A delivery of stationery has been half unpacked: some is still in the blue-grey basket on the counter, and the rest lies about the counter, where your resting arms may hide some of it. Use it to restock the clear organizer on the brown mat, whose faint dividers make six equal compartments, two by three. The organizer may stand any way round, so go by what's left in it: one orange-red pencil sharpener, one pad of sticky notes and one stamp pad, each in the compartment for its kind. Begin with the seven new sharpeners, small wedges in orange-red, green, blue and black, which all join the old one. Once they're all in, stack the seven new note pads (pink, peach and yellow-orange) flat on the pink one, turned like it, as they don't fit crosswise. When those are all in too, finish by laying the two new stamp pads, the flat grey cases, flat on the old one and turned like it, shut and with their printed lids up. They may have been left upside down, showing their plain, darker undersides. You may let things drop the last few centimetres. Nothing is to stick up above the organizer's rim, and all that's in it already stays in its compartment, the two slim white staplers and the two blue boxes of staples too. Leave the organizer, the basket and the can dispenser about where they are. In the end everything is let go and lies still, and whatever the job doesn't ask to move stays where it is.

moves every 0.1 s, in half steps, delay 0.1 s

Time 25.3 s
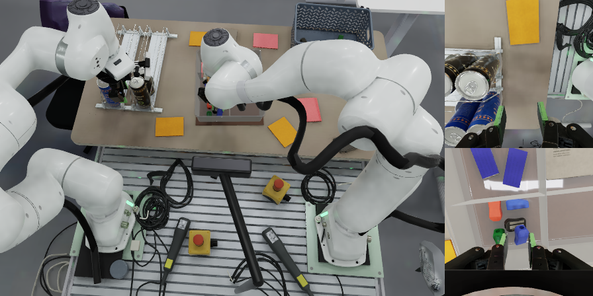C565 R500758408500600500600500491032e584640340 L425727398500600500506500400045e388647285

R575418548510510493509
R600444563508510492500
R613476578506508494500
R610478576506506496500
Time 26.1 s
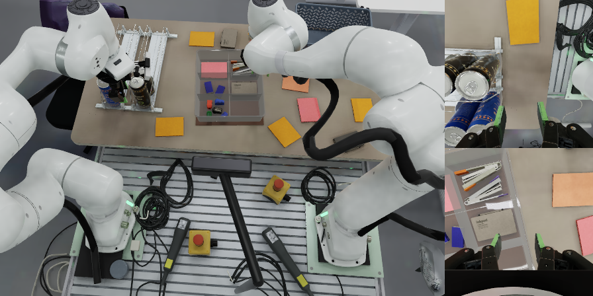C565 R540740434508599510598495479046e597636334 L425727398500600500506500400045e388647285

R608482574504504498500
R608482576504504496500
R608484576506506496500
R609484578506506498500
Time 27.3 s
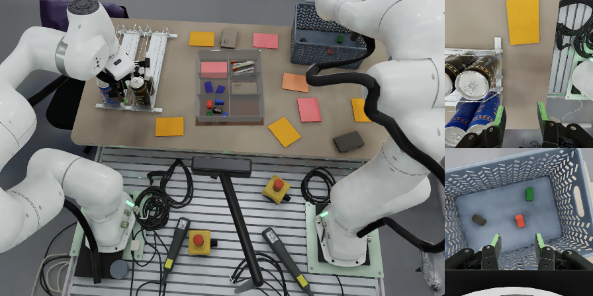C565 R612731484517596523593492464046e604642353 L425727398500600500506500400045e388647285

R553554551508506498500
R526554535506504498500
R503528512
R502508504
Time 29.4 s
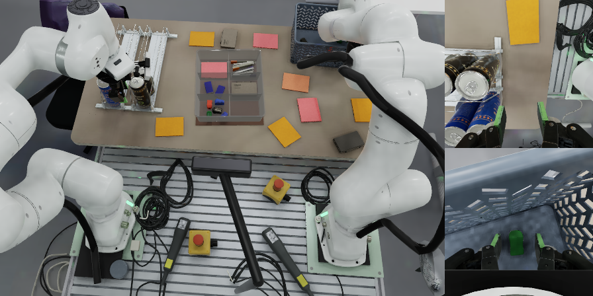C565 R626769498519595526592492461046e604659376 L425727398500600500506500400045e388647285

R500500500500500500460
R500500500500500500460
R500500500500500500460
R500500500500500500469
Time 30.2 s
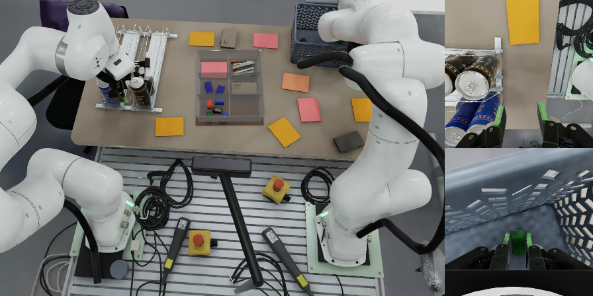C565 R626769498519595526591492460019e604657374 L425727398500600500506500400045e388647285

R483418477498500502490
R472378460
R467372452494500502490
R449392445494500502490
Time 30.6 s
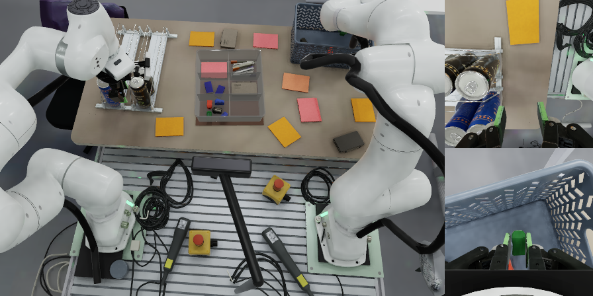C565 R621751494518595525592493461019e604651366 L425727398500600500506500400045e388647285

R436402437494500502490
R414428427494502504490
R403448421494502504490
R393480420494500502490
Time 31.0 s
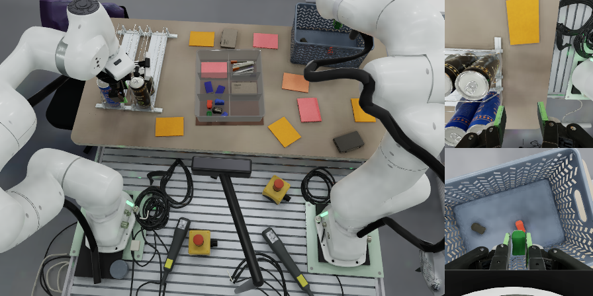C565 R603731479514597520592495461019e603641351 L425727398500600500506500400045e388647285

R391496422494500502490
R389510420494502502490
R392512424496502502490
R389514422496502502490
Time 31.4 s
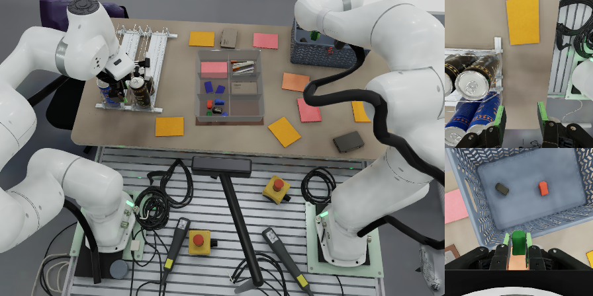C565 R582731465512598517592495461019e601638342 L425727398500600500506500400045e388647285

R392512424496502504490
R392512424494500504490
R390512424494500504490
R387514422494502504490
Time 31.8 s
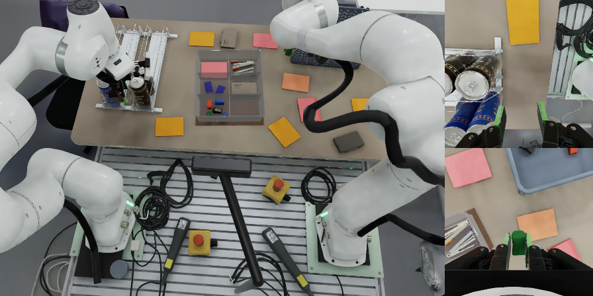C565 R556734447509599513592496462019e599636336 L425727398500600500506500400045e388647285

R388512424494502504490
R390512424494502502490
R390512424496502502490
R388514426496500504490
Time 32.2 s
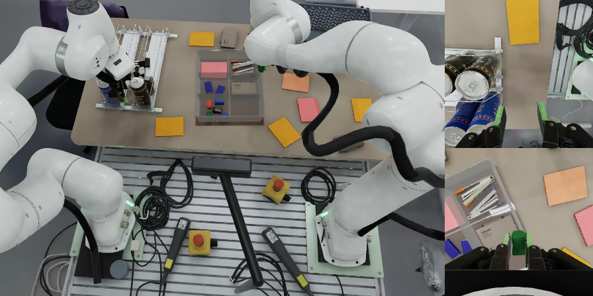C565 R535736433507599509592497461019e596636334 L425727398500600500506500400045e388647285

R388516428494500504490
R390526432492502504490
R392540432492502504490
R413564445492502504490
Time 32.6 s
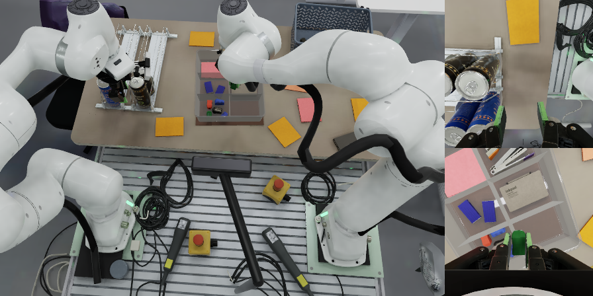C565 R511741418504600505592498462019e590638336 L425727398500600500506500400045e388647285

R434582458494502506490
R467580482494502504490
R488566495496500504490
R502528502
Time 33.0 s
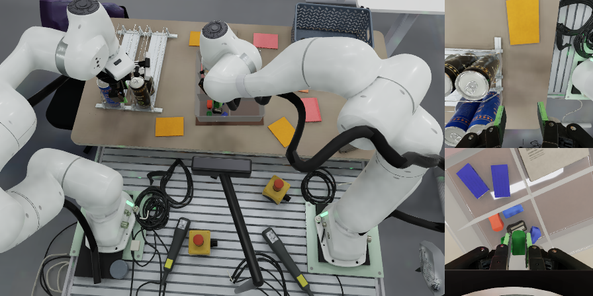C565 R500757410501600500592499461019e583641342 L425727398500600500506500400045e388647285

R502508500
R500496498
hold
hold
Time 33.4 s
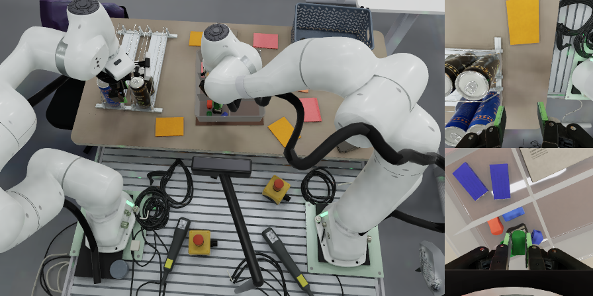C565 R500758411500600500592500462019e583642343 L425727398500600500506500400045e388647285

hold
hold
R502500500500500500527
R502500500500500500527
R527468517500498500527
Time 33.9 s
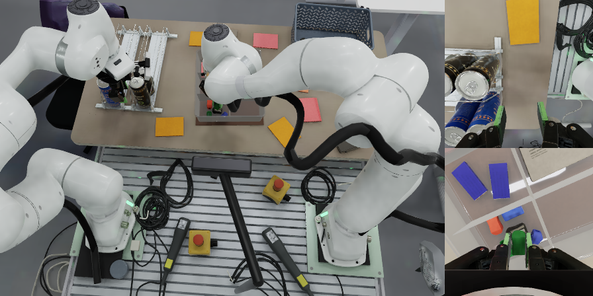C565 R500758410500600500592500461028e584641342 L425727398500600500506500400045e388647285

R552434533500496500519
R593428559500494500509
R610452568498492500500
R618480576498492500500
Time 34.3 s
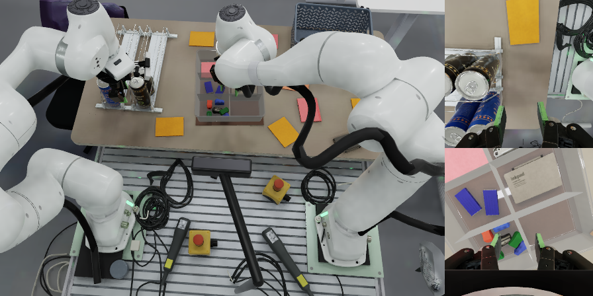C565 R513747419500600500593500464046e589638338 L425727398500600500506500400045e388647285

R616478576500490500500
R614474572500490500500
R616476572500490500500
R618480576500490500500
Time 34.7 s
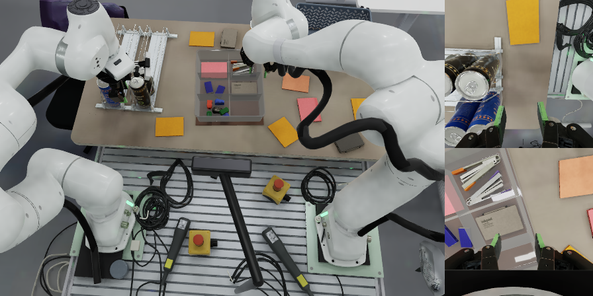C565 R541742437500600500596500471046e596637339 L425727398500600500506500400045e388647285

R616478578500490500500
R614476576498492500500
R614478578498492500500
R614478578498490500500
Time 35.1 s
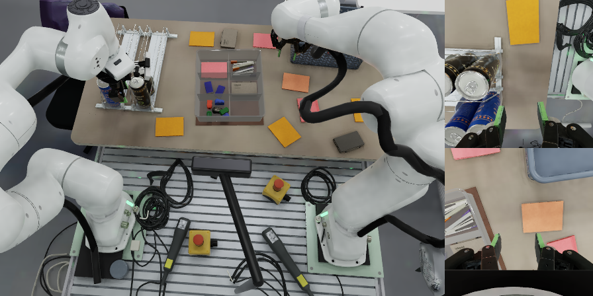C565 R563737451500600500597500476046e599638342 L425727398500600500506500400045e388647285

R614478578500490500500
R615478580500490500500
R617480580498490500500
R617494580498490500500
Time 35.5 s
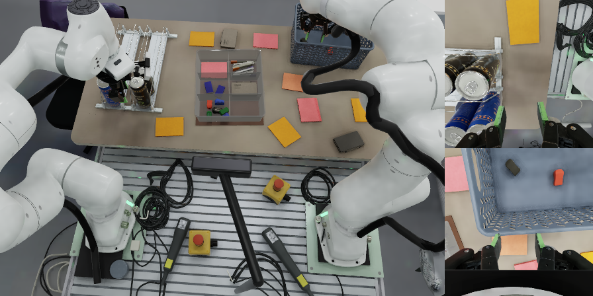C565 R591732468501600500599499484046e602642352 L425727398500600500506500400045e388647285

R617508580498488500500
R592552565500488500500
R571584550500488502500
R532590528500490500500
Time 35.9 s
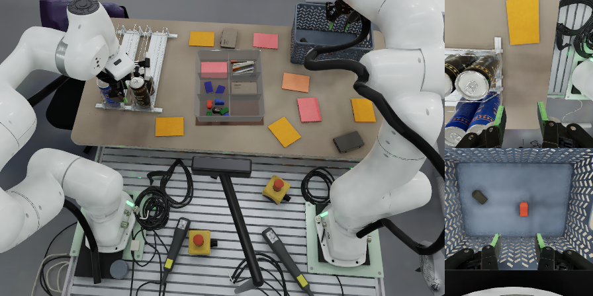C565 R610738480500600500600500491046e604648363 L425727398500600500506500400045e388647285

R513574513500494500500
R496530502
R498510500
hold
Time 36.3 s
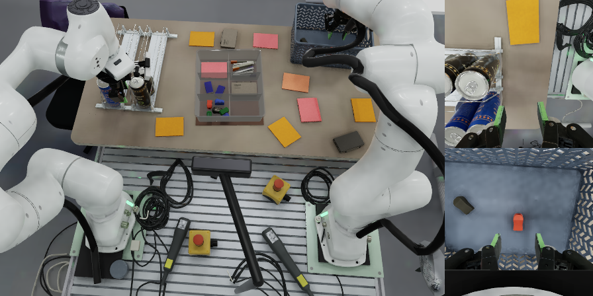C565 R612750483500600499600500495046e605652368 L425727398500600500506500400045e388647285

hold
hold
hold
R502546494
R503590490
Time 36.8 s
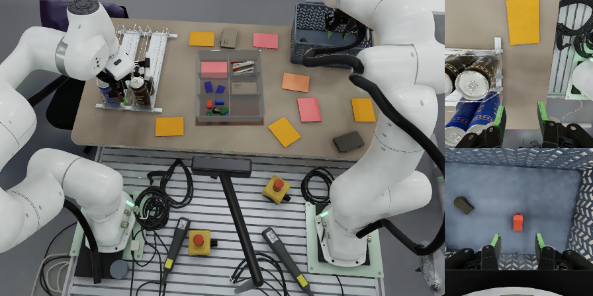C565 R612751482500600499600500495046e605652369 L425727398500600500506500400045e388647285

R502596494
R500566500
R498528502
R500526500
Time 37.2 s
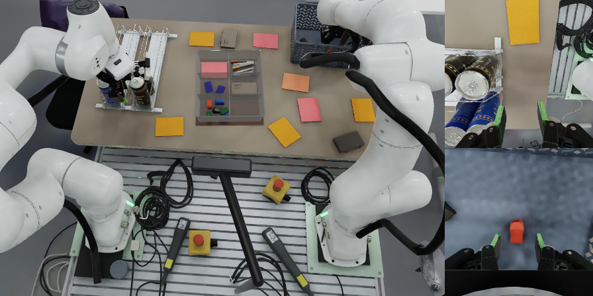C565 R613767481500600499600500495046e605655372 L425727398500600500506500400045e388647285

R500518502
R500506502
R500496502
hold
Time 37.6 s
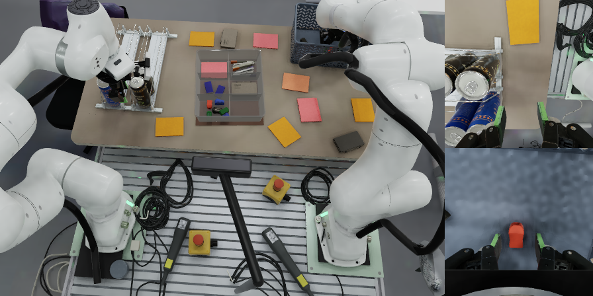C565 R613770481500600499600500495046e605656373 L425727398500600500506500400045e388647285

hold
R500500500500500500460
R500500500500500500460
R500500500500500500460
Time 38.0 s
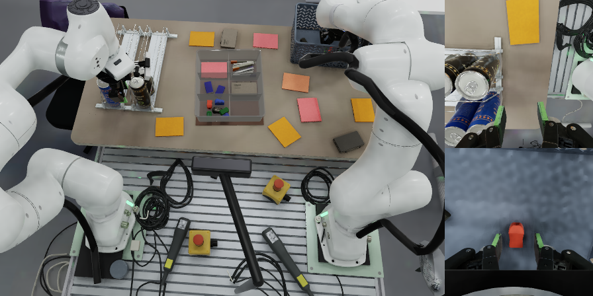C565 R613770481500600500600500495039e605656373 L425727398500600500506500400045e388647285

R500500500500500500469
R500500500500500500479
R500500500500500500484
R500500500500500500484
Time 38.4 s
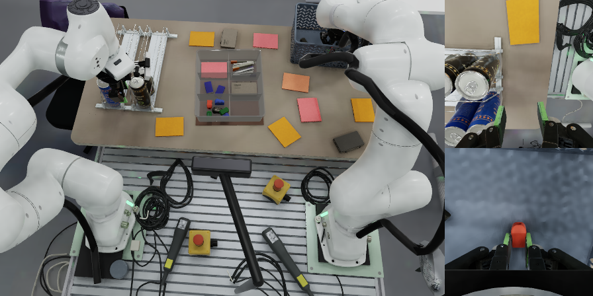C565 R613770481500600500600500495019e605655372 L425727398500600500506500400045e388647285

R500456500500500500484
R500412500
R494368494
R487364489
R461384474
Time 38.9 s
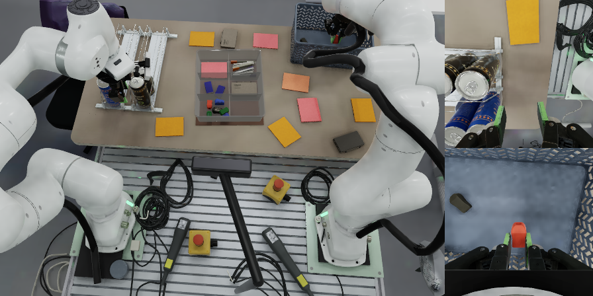C565 R611747481500600500600500495019e605649365 L425727398500600500506500400045e388647285

R438396461
R409432443
R394460434
R386498428
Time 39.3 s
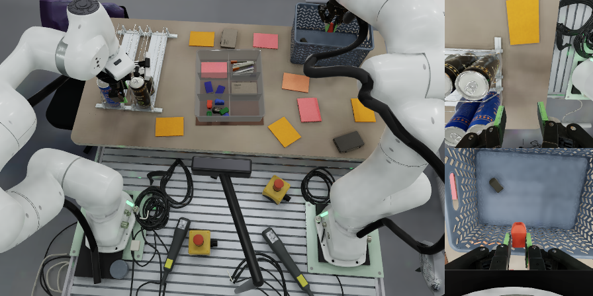C565 R594730470500600499600500495019e602643354 L425727398500600500506500400045e388647285

R386510430
R390516430
R388516430
R386514430
